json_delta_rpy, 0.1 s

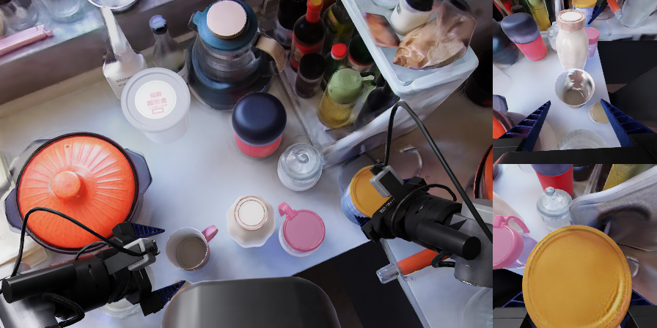R 313 -286 80, 45 37 -81, 64 -77 -1, 85. L 220 114 114, 27 -72 -64, -94 -35 1, 103. Camera 132 -24 1060, 27 -2 -96, -6 -100 0

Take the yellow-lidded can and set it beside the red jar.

{"right": {"position": {"x": 1.0, "y": 4.4, "z": 6.8}, "rotation": {"roll": 0.1, "pitch": 0.0, "yaw": 2.1}, "grip": 0.71}, "left": {"position": {"x": 1.8, "y": -3.8, "z": 11.7}, "rotation": {"roll": -1.1, "pitch": -0.3, "yaw": -1.7}, "grip": 1.00}}
